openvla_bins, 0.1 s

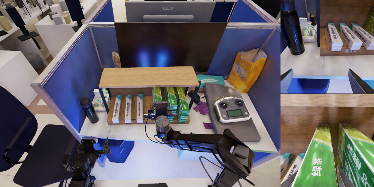R 104 64 794, 0 -69 72, 100 -3 -3, 52. L -222 245 760, 11 -57 81, 99 1 -13, 88. Camera 849, -3 -66 -75

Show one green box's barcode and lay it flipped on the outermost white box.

128 128 128 128 128 128 70 128 128 128 128 128 128 255
